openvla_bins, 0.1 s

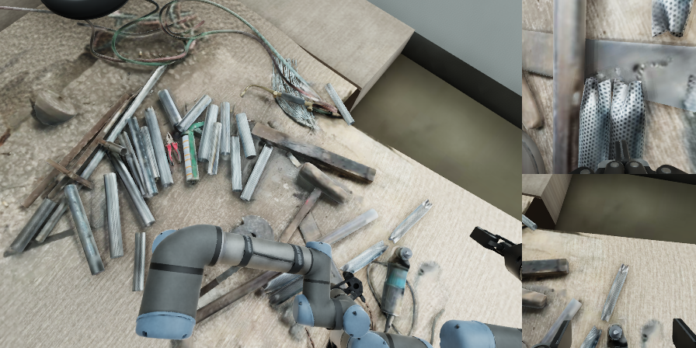R 552 152 701, 22 -16 96, 89 43 -14, 87. L 207 392 1080, -14 2 99, 51 86 6, 0. Camera 1258, 0 -33 -95

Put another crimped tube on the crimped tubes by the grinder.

128 128 128 128 128 128 254 121 133 129 134 125 131 116
